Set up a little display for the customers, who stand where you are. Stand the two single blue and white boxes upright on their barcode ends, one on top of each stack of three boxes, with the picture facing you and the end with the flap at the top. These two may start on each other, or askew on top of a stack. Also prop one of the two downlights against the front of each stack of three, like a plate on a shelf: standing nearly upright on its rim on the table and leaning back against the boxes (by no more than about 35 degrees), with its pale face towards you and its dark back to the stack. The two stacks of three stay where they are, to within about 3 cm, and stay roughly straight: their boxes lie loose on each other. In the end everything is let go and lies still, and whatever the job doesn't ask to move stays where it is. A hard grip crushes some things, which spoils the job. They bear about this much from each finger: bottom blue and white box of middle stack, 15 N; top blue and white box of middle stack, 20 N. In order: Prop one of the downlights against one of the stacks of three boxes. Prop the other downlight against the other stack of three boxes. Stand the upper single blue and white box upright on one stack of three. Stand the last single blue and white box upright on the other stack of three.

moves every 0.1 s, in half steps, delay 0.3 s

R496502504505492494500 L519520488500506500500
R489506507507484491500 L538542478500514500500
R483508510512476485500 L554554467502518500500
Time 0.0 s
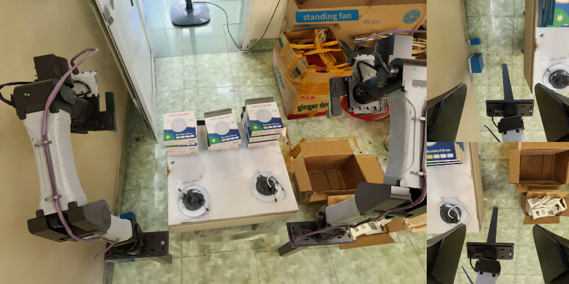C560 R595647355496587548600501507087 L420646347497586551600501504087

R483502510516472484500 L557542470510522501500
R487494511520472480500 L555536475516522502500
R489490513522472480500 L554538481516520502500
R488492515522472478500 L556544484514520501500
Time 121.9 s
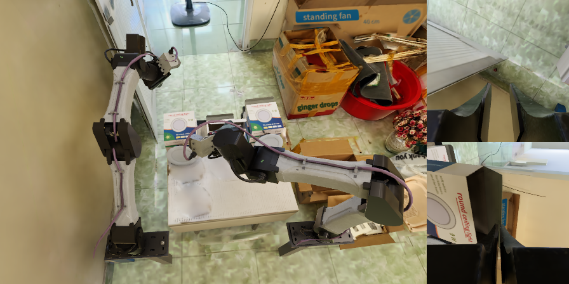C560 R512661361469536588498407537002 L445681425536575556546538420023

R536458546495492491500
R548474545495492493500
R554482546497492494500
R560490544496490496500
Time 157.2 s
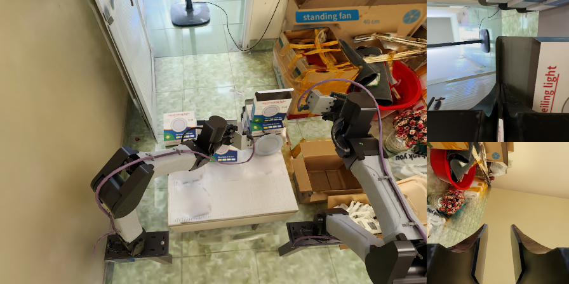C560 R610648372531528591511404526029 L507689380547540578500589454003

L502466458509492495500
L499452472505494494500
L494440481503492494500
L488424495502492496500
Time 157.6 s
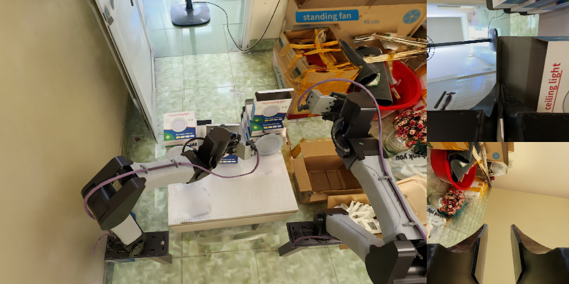C560 R610648372531528591512404526029 L509684371547535581499592460002

L493408505502494496500
L499418510502496496500
L497416514502496496500
L492418515
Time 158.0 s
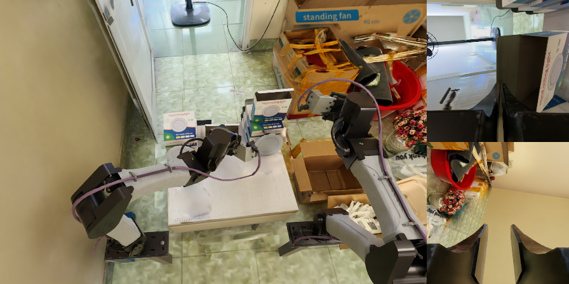C560 R610648372531528591512404526029 L508677368546534582500592461002

L494428516
L490416519
L488410519
L490424515
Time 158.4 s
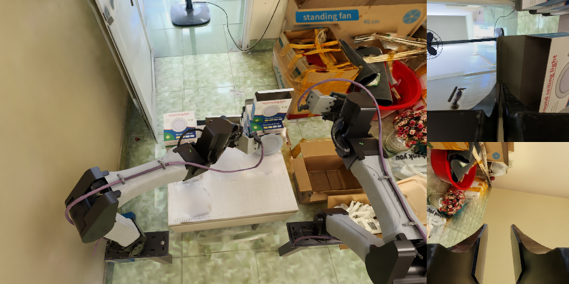C560 R610648372531528591512404526029 L508665369546533582501593462002

L482424514
L472432515
L456438520498502500500
L442444520
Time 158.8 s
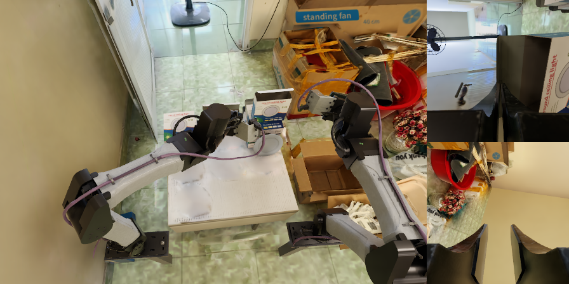C560 R610648372531528591512404526029 L506654372545532583503593463002

L430460517
L426474515
L453486509500506498500
L453506507496508502500
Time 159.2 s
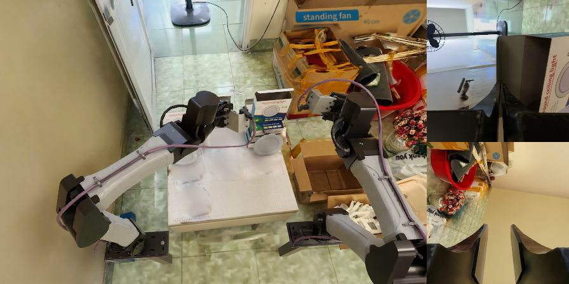C560 R610648372531528591512404526029 L498647375543534584503592461002

L451518511494508501500
L459520508496508504500
L455512508498506502500
L463506506498510500500
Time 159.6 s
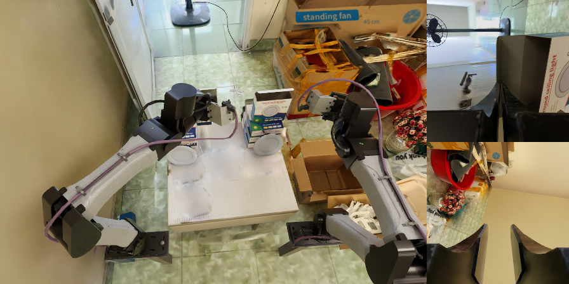C560 R610648372531528591512404526029 L487643377543532584505592462002

L461506506498510500500
L471504507498506500500
L482506502500508500500
L486506503500508500500
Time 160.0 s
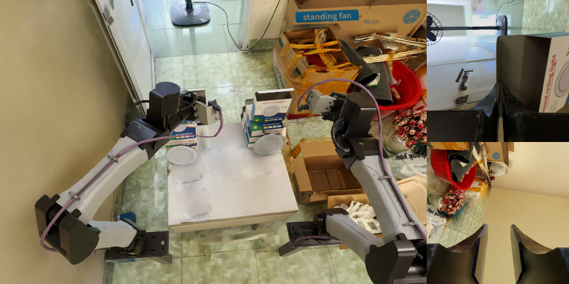C560 R610648372531528591512404526029 L478645379543535583505591460002

L479508504498506500500
L483502506
L488502503500506500500
L490502503500506500500
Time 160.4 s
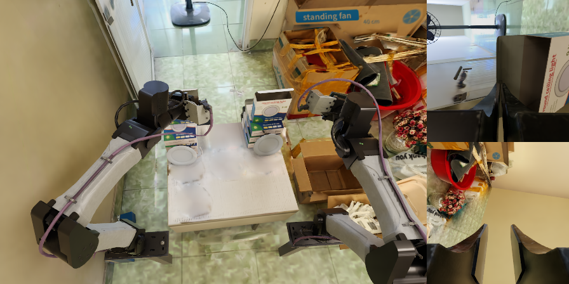C560 R610648372531528591512404526029 L472646380543535583504591459002

L488502503
L488504503
L492506501
L498506500
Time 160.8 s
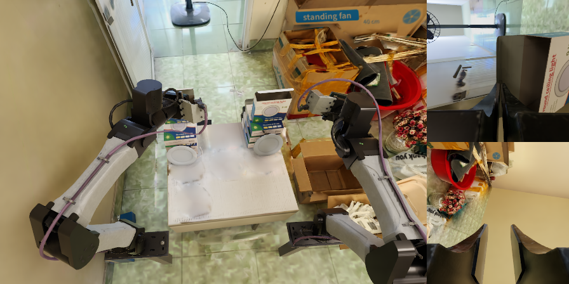C560 R610648372531528591512404526029 L469646380544535583504591459002

L502504500
hold
hold
hold
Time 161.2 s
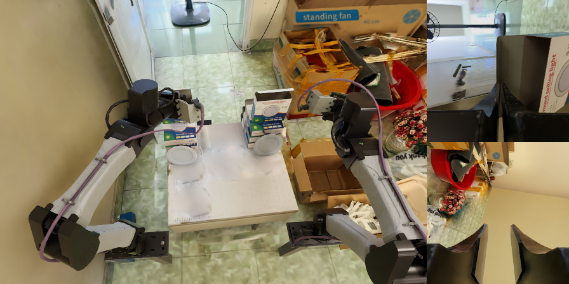C560 R610648372531528591512404526029 L467646380544536582504591459002

hold
hold
hold
hold
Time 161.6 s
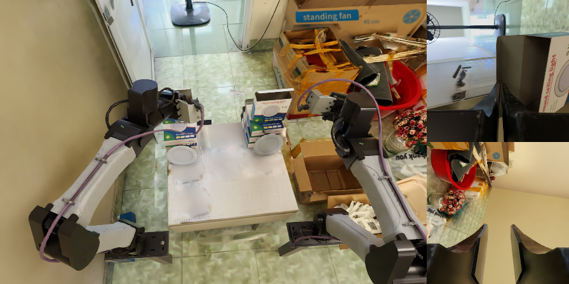C560 R610648372531528591512404526029 L468646380545536582504591458002

hold
hold
hold
L500514502498496500500
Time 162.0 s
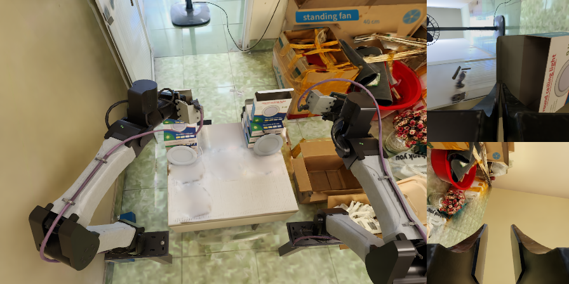C560 R610648372531528591512404526029 L468647380545536581503591458002

L500530504496494502500
L500528504496492502500
L499524510496492502500
L496520516494490499500
L498520516494490499500
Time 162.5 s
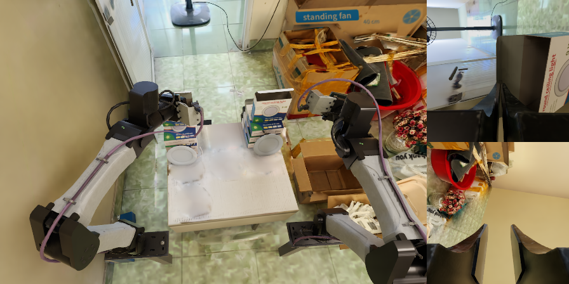C560 R610648372531528591512404526029 L467650380545539581502590456002

L500522522490490499500
L499520526486492499500
L499516528484492498500
L501512526484494498500
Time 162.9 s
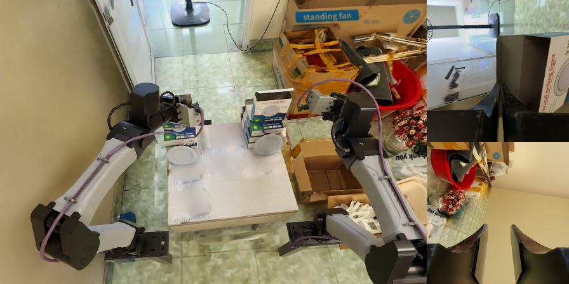C560 R610648372531528591512404526029 L467652380544540580503589454002

L500514524482494498500
L500514524480496498500
L500514520482498498500
L503512512486498499500
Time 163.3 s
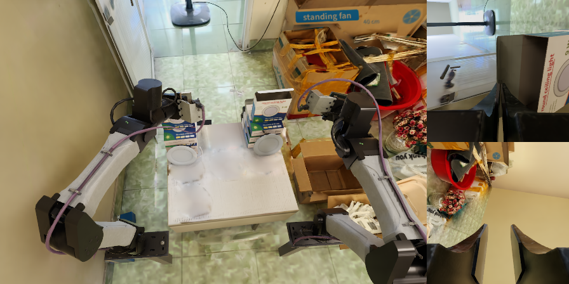C560 R610648372531528591512404526029 L467653383542543580503587452002

L503512506490498499500
L506512505490498497500
L506510505490498497500
L506512505490498497500
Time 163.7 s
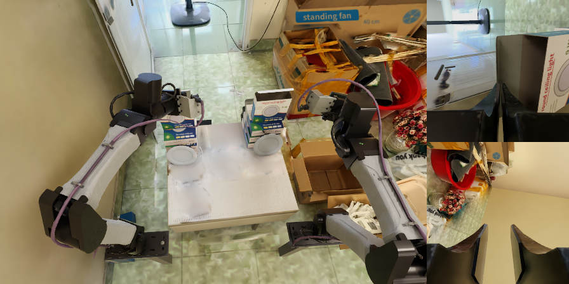C560 R610648372531528591512404526029 L466653385541546578504585447002

L505510507492498499500
L505510507492498499500
L505510507492498499500
L505512507492498499500
L505510507492498499500
L506510505492498499500
L506510503492498499500
L506510503492500499500
L506510505494500499500
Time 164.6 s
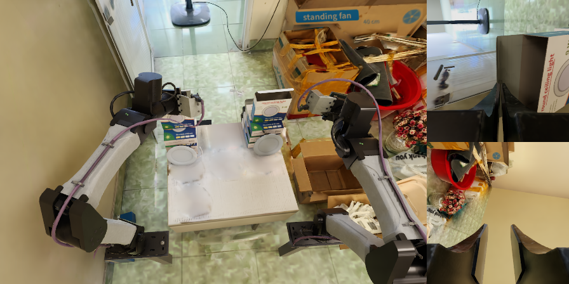C560 R610648372531528591512404526029 L466653385541547578504585447002

L506512505494500499500
L506510505494500499500
L506510505494500499500
L506510505494500499500
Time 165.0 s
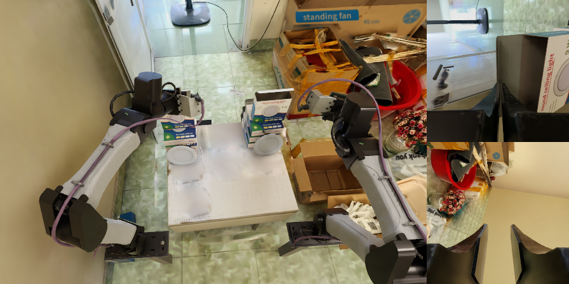C560 R610648372531528591512404526029 L466653385541547578504584446002

L506510505494500499500
L506510505494500499500
L504510502
L504510500
L502510498
L502510498
L502510498
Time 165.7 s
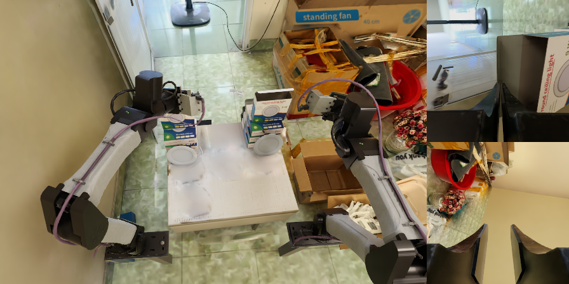C560 R610648372531528591512404526029 L467653386541548578504584446002

L502506498498500500535
L500500500500500500535
L500498502502500500521
L500494502
L492480483500500500500
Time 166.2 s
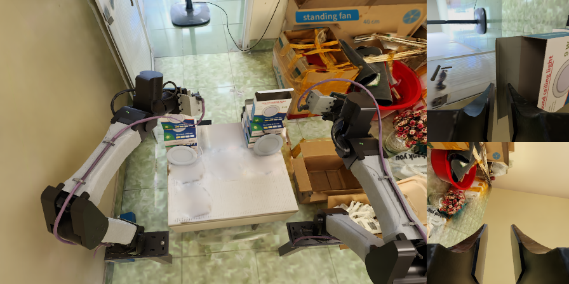C560 R610648372531528591512404526029 L467654386541548577504583445015

L484466462
L484456436508500499500
L488442416518498498500
L492446417522498498500
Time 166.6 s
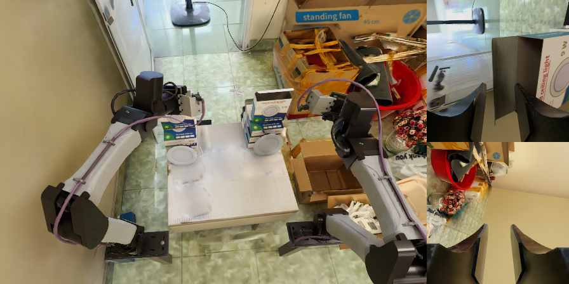C560 R610648372531528591512404526029 L467655386541550576504583444036

L488454420522494502500
L479462430522488504500
L452436459516476506500
L427406487512466505500
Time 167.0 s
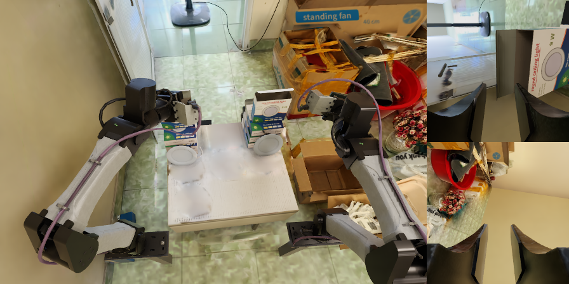C560 R610648372531528591512404526029 L466648375544545578505585448036

L417416508508466503500
L420444512506470503500
L433492509500476504500
L449506507497482506500
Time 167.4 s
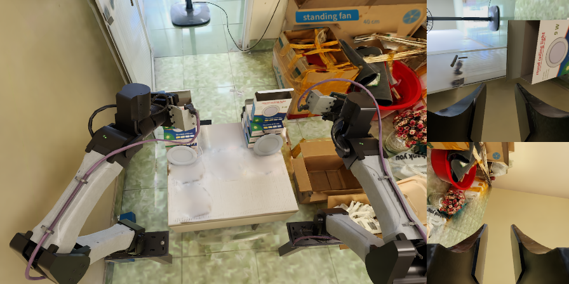C560 R610648372531528591512404526029 L462636368539539584507589455036

L459496506500486504500
L463488504504488502500
L467482505506490503500
L471480505506490503500
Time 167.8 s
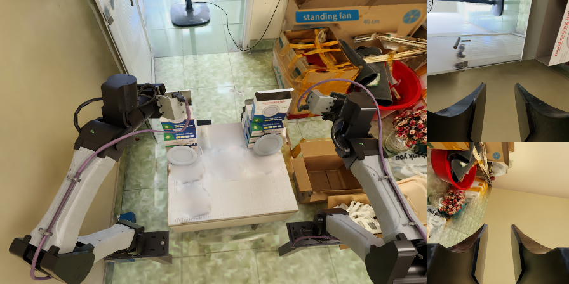C560 R610648372531528591512404526029 L454633369530539587510589456036

L471478505506490503500
L473478505508492503500
L478482504506494503500
L484484500506496503500
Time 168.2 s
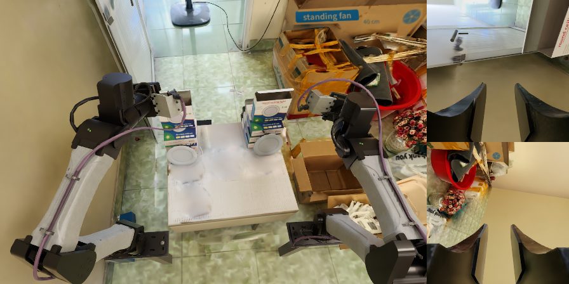C560 R610648372531528591512404526029 L450633370526541587512589455036

L492484501506498503500
L494484499508498503500
L494484499508498503500
L494484501508498503500
